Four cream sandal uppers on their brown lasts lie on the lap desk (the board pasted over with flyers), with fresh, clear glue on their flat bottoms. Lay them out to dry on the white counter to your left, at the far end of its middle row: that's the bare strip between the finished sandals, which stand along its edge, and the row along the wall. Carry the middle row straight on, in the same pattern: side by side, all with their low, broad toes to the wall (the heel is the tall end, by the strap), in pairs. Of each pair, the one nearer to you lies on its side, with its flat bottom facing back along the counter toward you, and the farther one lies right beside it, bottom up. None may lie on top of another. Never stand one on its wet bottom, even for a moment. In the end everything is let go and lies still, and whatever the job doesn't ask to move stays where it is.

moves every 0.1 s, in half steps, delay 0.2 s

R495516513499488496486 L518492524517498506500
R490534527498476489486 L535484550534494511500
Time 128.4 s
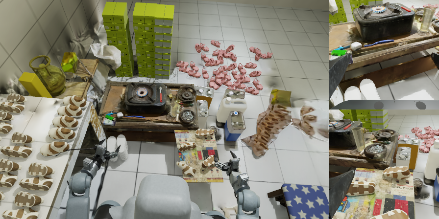C555 R590778367482529594598500519102e592783212 L431779384537528588592500461102e405789233

R494554540495464483489e612442543 L564480574547498518500
R493564544494458480500e626430561 L578476589556500526500e504536562
R497572542491454476500 L587476595559502532500e498540589
R498574540492454472500 L589478596556504536500
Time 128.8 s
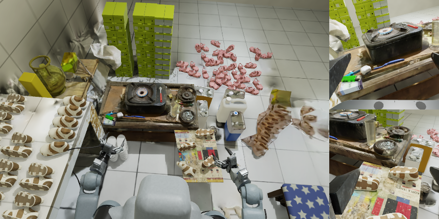C555 R587784373466532588592491539090e606776218 L438774396532506595592523468102e408794238

R503568535492454468500 L588476598556504538500
R503566527490456467500 L586474597557502542500
R509556518491458465500 L586474597558502547500
R511550508491460463500 L586474597558502547500
